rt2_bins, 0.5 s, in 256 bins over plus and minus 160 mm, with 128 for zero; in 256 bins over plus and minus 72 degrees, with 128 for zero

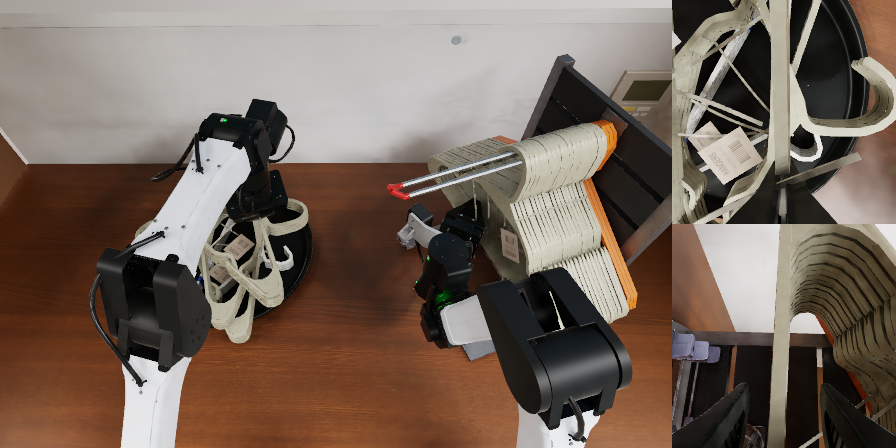R 487 -241 157, 87 -49 -1, 2 0 100, 44. L 491 152 148, 24 11 -97, 35 -94 -2, 4. Camera -7 -7 779, 60 2 -80, 1 -100 -1

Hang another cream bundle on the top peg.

0 112 136 129 128 128 128 77 95 120 158 135 110 62 255
